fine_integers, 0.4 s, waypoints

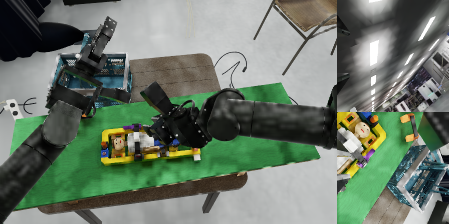R 542 19 262, 56 40 -72, 62 -78 5, 27. L 707 99 501, 80 -50 34, 56 41 -72, 55. Camera 143 37 937, 54 -9 -84, -17 -99 0
54212,1875,26209,-25786,-9317,-10552,2723,70665,9879,50109,-2070,13114,-12386,5469

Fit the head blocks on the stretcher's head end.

55732,-407,25719,-24562,-11815,-9647,2816,73364,20376,47246,-7961,12232,-12743,6222
